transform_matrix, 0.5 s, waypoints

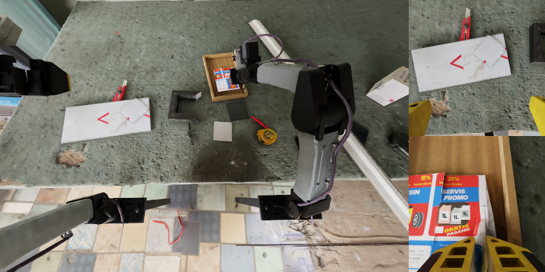R 585 -171 29, 66 11 -74, 15 -99 0, 8. L 276 350 316, 52 0 -86, 0 -100 0, 94. Camera 44 -3 561, 39 -1 -92, -2 -100 1
right matrix: 0.733 0.154 0.662 0.585 0.113 -0.988 0.105 -0.171 0.670 -0.003 -0.742 0.029; gripper: 0.008
left matrix: 0.857 -0.002 0.516 0.276 -0.003 -1.000 0.001 0.350 0.516 -0.002 -0.857 0.316; gripper: 0.094

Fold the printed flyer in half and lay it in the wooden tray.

right matrix: 0.747 0.152 0.647 0.582 0.117 -0.988 0.098 -0.172 0.654 0.002 -0.757 0.028; gripper: 0.020
